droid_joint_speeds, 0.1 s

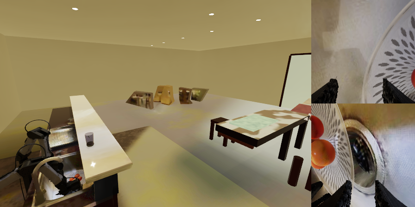R joints 16 156 93 -16 -47 18, 410 18 -151, -7 74 -67, 3 -67 -74, 27. L joints -21 127 39 9 -14 -117, 283 159 -147, 25 14 -96, 96 11 26, 49. Camera 849 -1144 848, 23 94 -24, 97 -24 0

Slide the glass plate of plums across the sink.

[0.03, 0.02, 0.07, -0.13, 0.08, -0.08, 0.72, 0.01, 0.00, 0.02, -0.01, 0.00, 0.05, 0.48]
